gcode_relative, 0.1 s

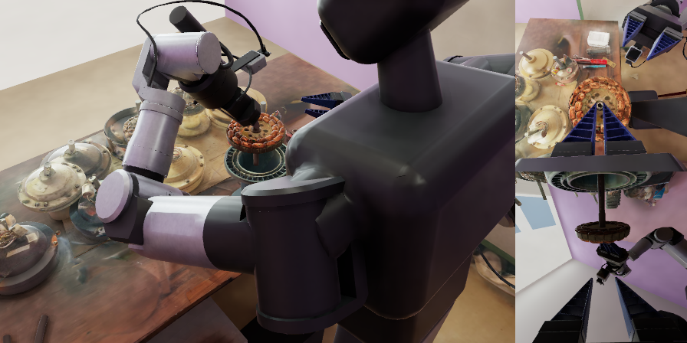R 310 -175 316, 60 77 20, -79 62 1, 43. L 376 -83 281, -2 -63 -78, -100 2 1, 13. Camera -195 457 862, 53 -51 -68, -69 -72 0

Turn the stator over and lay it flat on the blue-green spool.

T1 G91 G1 X2.3 Y3.4 Z0.4 A0.0 B0.0 C0.0 S43.2
T2 G91 G1 X-0.5 Y0.1 Z15.8 A-0.2 B0.2 C0.0 S0.0
